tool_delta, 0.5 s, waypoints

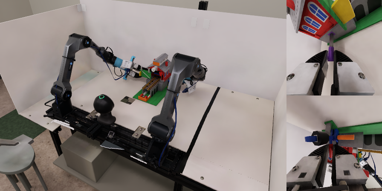R 195 620 1081, -35 53 77, -84 18 -51, 12. L -14 649 1191, 86 50 7, -36 71 -61, 17. Camera 840, 0 57 82, 100 0 0

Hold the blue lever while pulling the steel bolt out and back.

R500500500500500501488 L521499521500500500483
